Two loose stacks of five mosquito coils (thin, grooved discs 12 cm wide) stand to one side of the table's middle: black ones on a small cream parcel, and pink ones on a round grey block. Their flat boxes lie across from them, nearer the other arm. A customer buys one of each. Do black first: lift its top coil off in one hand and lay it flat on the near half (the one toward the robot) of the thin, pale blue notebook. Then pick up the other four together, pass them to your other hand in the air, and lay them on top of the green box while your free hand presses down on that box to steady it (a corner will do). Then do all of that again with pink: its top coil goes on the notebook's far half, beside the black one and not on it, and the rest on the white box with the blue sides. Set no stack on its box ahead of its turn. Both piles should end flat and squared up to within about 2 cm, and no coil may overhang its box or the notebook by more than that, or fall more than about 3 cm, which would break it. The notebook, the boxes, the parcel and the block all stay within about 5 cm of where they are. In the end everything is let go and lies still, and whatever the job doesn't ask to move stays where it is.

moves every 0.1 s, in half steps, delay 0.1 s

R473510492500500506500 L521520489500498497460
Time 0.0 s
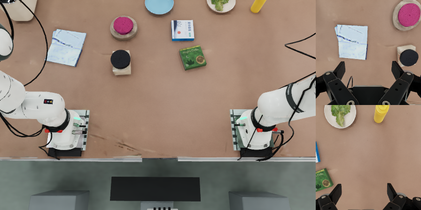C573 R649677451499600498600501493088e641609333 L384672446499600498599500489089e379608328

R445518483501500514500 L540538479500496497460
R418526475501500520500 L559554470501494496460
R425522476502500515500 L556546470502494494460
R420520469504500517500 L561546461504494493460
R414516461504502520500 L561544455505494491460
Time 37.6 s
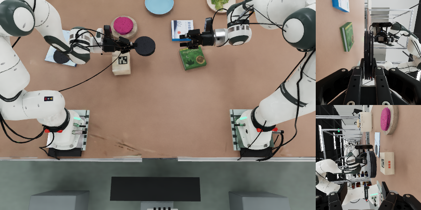C573 R531729412401511498511599498070e625620355 L475738411600506502506400501018e379627362

R489548525504504522500 L615478527502504491490
R492544527504506514500 L619482523501504493490
R495534527505506507500 L595488517
R494520524504506504500 L587494513
R496514520506506502500 L577494512
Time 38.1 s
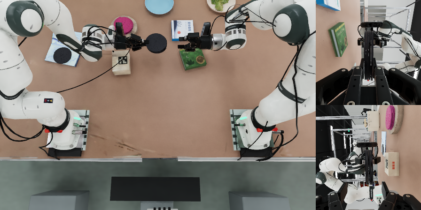C573 R530733413400501497501600498070e623627364 L491735413600503500503400500018e384631366

R497514519506506502500 L574494513
R498518514 L560494511
R498518509 L557492511
R499516504 L553492510
R499510501 L550492510
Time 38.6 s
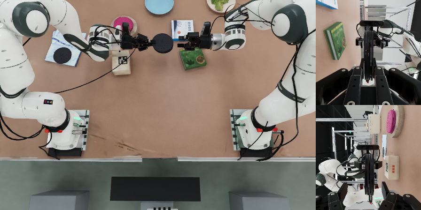C573 R530735415400500500500600501070e623628365 L500736414600502500502400501018e387633368

L549492508
L547492507
R501494501 L546492509
R501494499 L544492507
R501496499 L544490507
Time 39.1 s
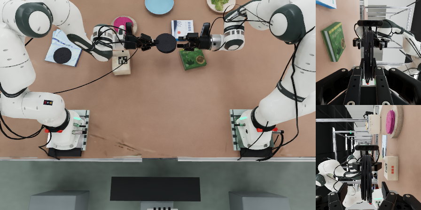C573 R530736416400499500499600501070e622630367 L504736414600502500502400501018e389634368

R501496496 L539490508
R501496496 L533490508
R501496496 L529490507
R501496496 L524492506
R501496496 L524492506
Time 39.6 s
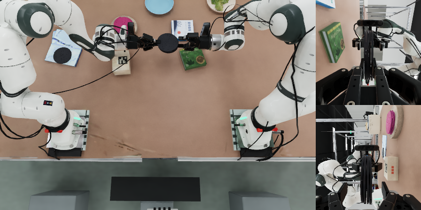C573 R530736416400499500499600501070e622630367 L507736414600502500502400501018e391635369

R501496496 L522492506
R501496499 L516496503
R501496499 L509498502
R501496499
R503496497
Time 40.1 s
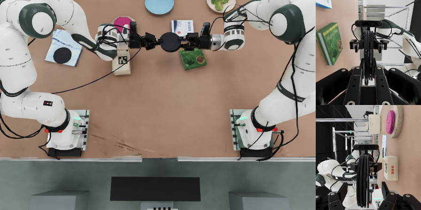C573 R529736416400499500499600501070e622629366 L510735415600501500501400500018e392636369

R503498497 L494500500
R501500496 L494500500
L494500500
L494500500
L494498500
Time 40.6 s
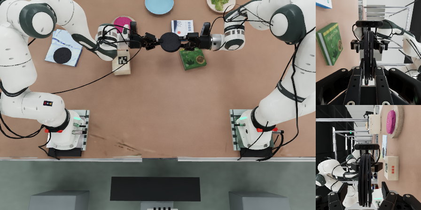C573 R530735415400499500499600501070e622629366 L510735415600501500501400500018e392636369

L494498500
L494498500
L496498499
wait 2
L498498496
L498498496
R500500500499500499460 L498498496
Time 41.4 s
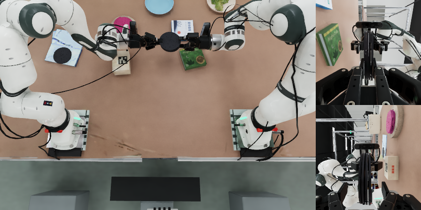C573 R530735415400499500499600501070e622629366 L509735416600501500501400500018e391636369

R500500500499500499460 L498498496
R500500500500500500460 L498498496
R500500500500498500460 L498498496
R500502500500498500464 L498498496
R500500500500498500472 L498500496
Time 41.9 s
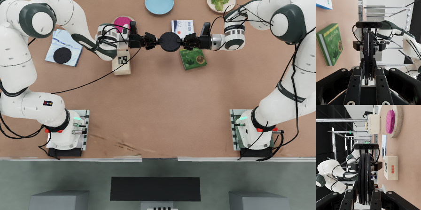C573 R530735415400500500500600500019e622629366 L509735416600501500501400500019e391636369

R500498500500498500481 L498500496
R500498500500498500481 L498500496
R500498500500498500481 L498500496
L498500496
hold
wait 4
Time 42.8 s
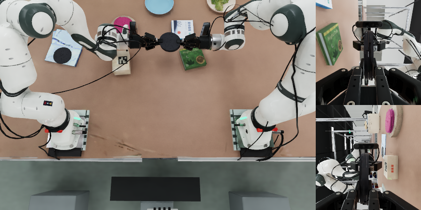C573 R530735415400500499500600500019e622629366 L509735415600501500501400500018e391636369

hold
hold
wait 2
L500500500500500500514
L500500500500500500509
L500500500500500500509
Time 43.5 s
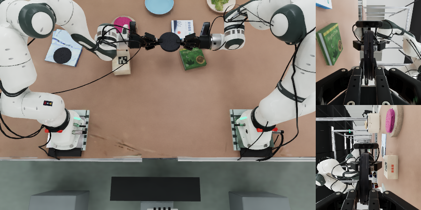C573 R530735415400500499500600500019e622629366 L509735415600501500501400500022e391636369

hold
hold
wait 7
L477500501
L451502502
R515502498 L451512492499500513500
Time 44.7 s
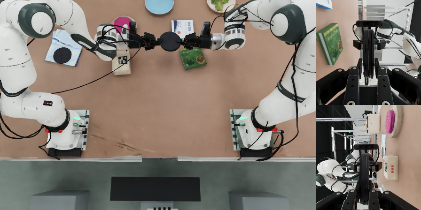C573 R530735416400500499500600500018e623629366 L508735415600501501501400500027e391635369

R534502498 L459524480500502527500
R562504499 L485530468501504535500
R589504502 L508532464500504540500
R606504504 L523532462498504541500
R587502502 L522524469496504531500
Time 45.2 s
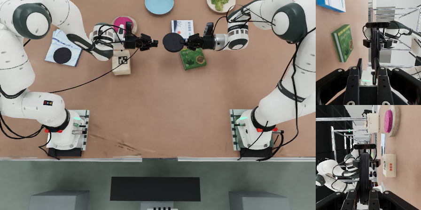C573 R537736415400500498500600499018e625629366 L503739414599515502515401499027e391631365

R581512499502502494490 L524524473496502531500
R576524496503500487490 L523528477496500531500
R582534492506500481490 L524534479495498536500
R565526493506500484490 L525524484495498527500
R568534496506502481490 L529520488496498529500
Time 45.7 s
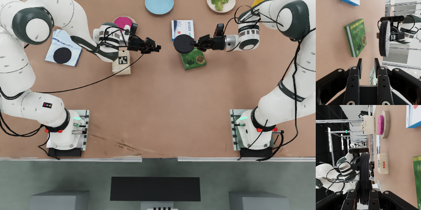C573 R551741416400505499505600498018e630629367 L506744409594533500533406498027e396627360

R571542496506500478490 L534520492498498530500
R579554495506500476490 L536524492496498534500
R564540498506500481490 L535518494497500527500
R558540498506500481490 L548522489496500526500
R554544497506500481490 L560532487497500524500
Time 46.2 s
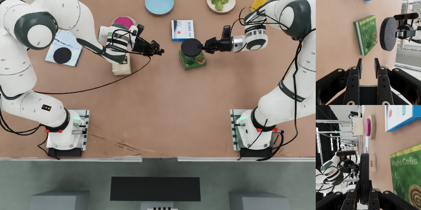C573 R564749416401517500517599498018e632628367 L511748405587550501550413499027e402627356

R539538495506500484490 L580538483497498519500
R528528496505500491490 L598544480497498513500
R518518495507498495490 L589544488496498507500
R514518496505498497490 L592548493496496504500
R514520499505498497490 L595548499496494502500
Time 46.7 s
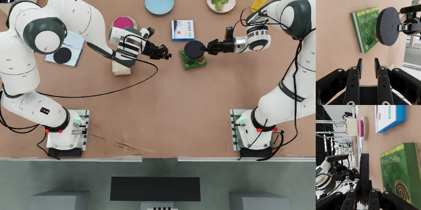C573 R567753415402522500522598498018e633628367 L522750400583556499556417497027e409629355

R514520499505498497490 L582542504496494502500
R514524499505498497490 L591542500496494502500
R511528499505498497490 L596544497497494503500
R511528499505498497490 L586540499497492503500
R511530499505498497490 L592542496497492503500
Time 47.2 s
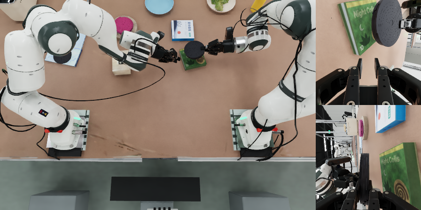C573 R567753415402522500522598498018e633628367 L536755397583556498556417497027e417637358

R510530501505498497490 L592544496496492502500
R510530501 L584542499496492502500
R509532502 L571550504496492502500
R507534504 L557556508497490503500
R507532504 L540550512497490503500
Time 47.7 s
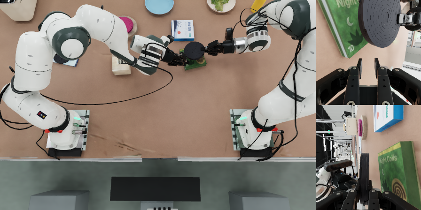C573 R567754415403522499522597498018e632629368 L547758394583556498556417497027e423644359

R506534505 L531550514497492503500
R506534508 L522548514500494503500
R505540510 L516548515500494503500
R503542511 L515546513500494503500
R505544512 L515542510
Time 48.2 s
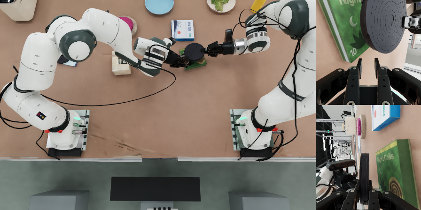C573 R568757414403523499523597498018e632630369 L550764395583556498556417500027e427649360

R505546512 L516536509
R505546512 L516530506
R504546514 L516526506
R504540514 L515524508
R504532514 L515524508
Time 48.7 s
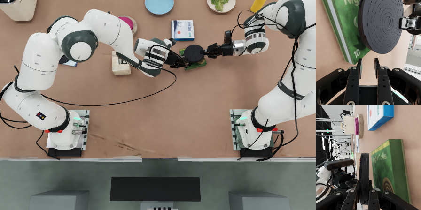C573 R568760414403523498523597498018e632632371 L550765395583556498556417500027e427651360

R504526514 L513524509
R502522513506502500490 L513522506
R502520513506502500490 L509518505
R502520513506502500490 L504512504
R502518513 L499512501
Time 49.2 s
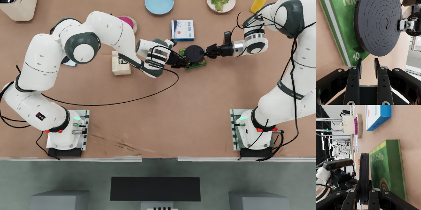C573 R568762414403523498523597499018e632634372 L552766395583556500556417500027e429652360

R501516511 L494512500
R500510508 L494512500
R499504504 L493512499
L493512499
L493512499
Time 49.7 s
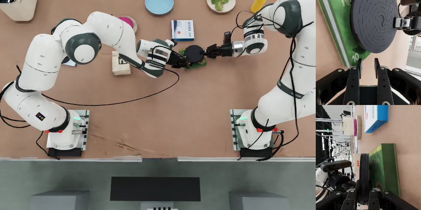C573 R568764415403523500523597500018e632635374 L553767396583556500556417500027e429653360

L493512499
L493512499
L493510499
R501500499500500500525 L493510499
R501500499500500500525 L493510499
R501500499500500500525 L493512499
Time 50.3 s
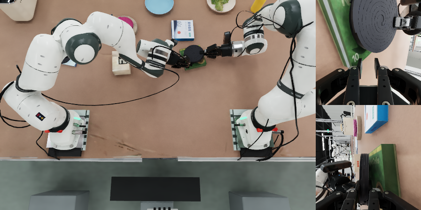C573 R568764415403523500523597500023e632635374 L553767396583556500556417500027e429653360

R500500497500500500516 L493510499
R500498497 L493510499
L493510499
L493510499
L493510499
L493510499
L493510499
L493510499
L493510499
R531500498 L493510499
R561500498 L493510499
R562500499 L493510499
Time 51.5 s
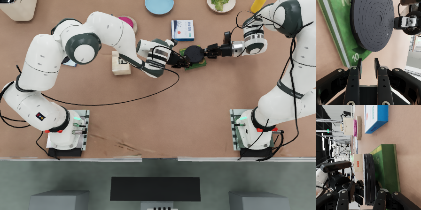C573 R569764416403523500523597500043e632635374 L553767396583556500556417500027e429653360

R585494495 L493510499
R597490493 L493512499
R579486490 L493510499
R560454489 L493510499
R540426488500494503500 L493510499
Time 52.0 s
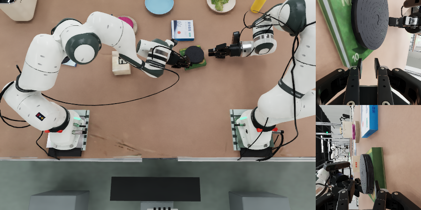C573 R582765417403524503524597500043e638635374 L553767396583556500556417500027e429653360

R532402485499492501500 L493510499
R523404486499494501500 L493510499
R515392492496494499500 L493510499
R507386495496496496500 L493510499
R501386496496496496500 L493510499
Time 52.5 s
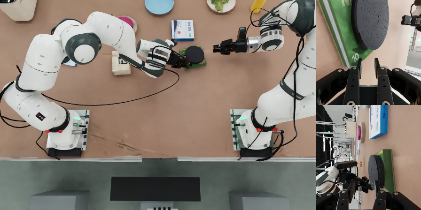C573 R586754418403523502523597502043e640629368 L553767396583556500556417500027e429653360

R478400507495496490500 L493510499
R457418515495496485500 L493510499
R454444510493496483500 L493510499
R439456515495496482500 L484494500
R431462524495496482500 L474478499
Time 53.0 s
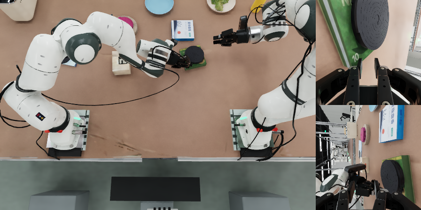C573 R582741423404528501528596502043e638620358 L553767396583556500556417500027e429653360

R443468525496500486500 L472474499
R442464532497500489500 L456448504
R446464537497502489500 L441424506
R444462542497502489500 L430400507
R440460543497502489500 L415404518496502510500
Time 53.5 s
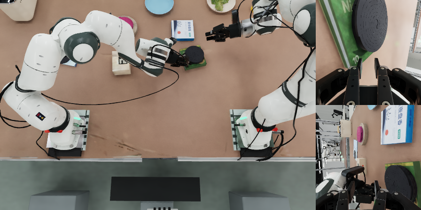C573 R571738427407537500537593502043e634618354 L551764398582557502557418500027e428651359

R437458543497502489500 L405420525494502519500
R436458542498502487500 L398440530493502526500
R452464533498502490500 L417458515494502522500
R454464531497502492500 L417470518493500523500
R452464533495502490500 L413476522493500526500
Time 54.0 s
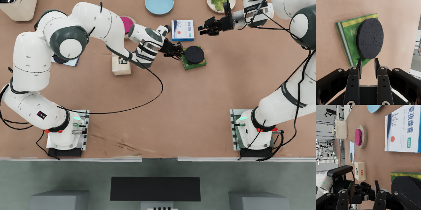C573 R560734434410543500543590502043e630618353 L540755408576565503565424501027e422641358

R448464537497502489500 L406478534493500529500
R455468530498500490500 L420476520493500523500
R452468530497500489500 L420474517491502522500
R452472530497498489500 L419476516492502525500
R448472534496498486500 L409476524490500529500
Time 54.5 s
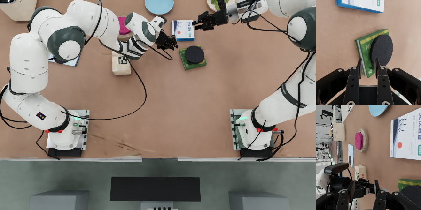C573 R551730439412548501548588501043e627618352 L528754420566575505575434502027e420637355

R458478529497498489500 L421478513489500525500
R454480531495498488500 L417478515489498525500
R451484534496498486500 L415480518489498528500
R446484540496498486500 L407482527489498530500
R453490535497496489500 L420482517490498526500
